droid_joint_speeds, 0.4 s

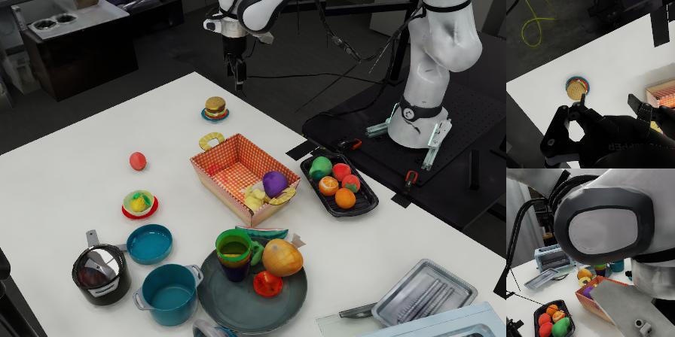R joints -31 15 -20 -123 8 138 -35, 364 -444 173, 2 -2 -100, 37 93 -1, 85. Camera 1099 473 878, -49 -55 -67, -75 66 1

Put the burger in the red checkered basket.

[-0.16, 0.27, 0.02, 0.40, 0.06, -0.14, -0.34, 0.03]
